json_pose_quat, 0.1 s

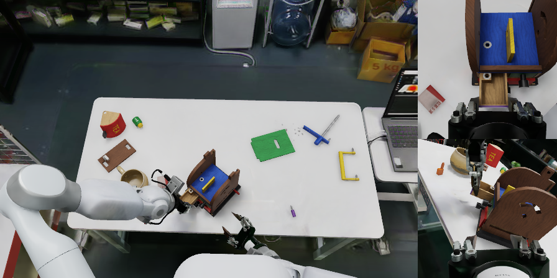R 370 -50 85, 69 52 -51, 73 -53 44, 61. L 442 109 70, 29 -25 -92, -65 -76 0, 48. Camera 48 -13 1338, 46 3 -89, 3 -100 -2
{"right": {"position": [0.370, -0.050, 0.085], "rotation": [0.025, -0.721, -0.486, -0.493], "gripper": 0.061}, "left": {"position": [0.442, 0.109, 0.070], "rotation": [0.067, 0.920, -0.339, 0.185], "gripper": 0.048}}

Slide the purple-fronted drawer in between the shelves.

{"right": {"gripper": 0.062}, "left": {"position": [0.444, 0.106, 0.071], "rotation": [0.068, 0.920, -0.339, 0.186], "gripper": 0.004}}
